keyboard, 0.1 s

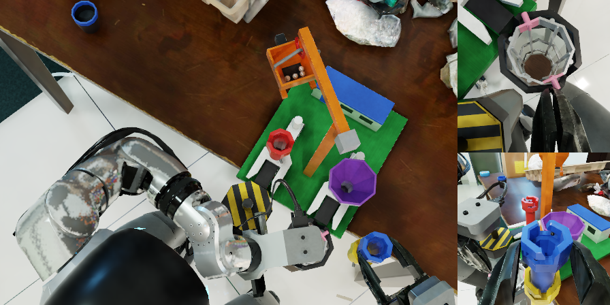R 205 819 58, -49 9 86, 87 2 50, 40. L 87 943 62, 57 81 8, 15 -1 -99, 0. Camera 987, 0 97 24, 100 0 0

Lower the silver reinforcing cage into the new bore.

R> x40 L> s1
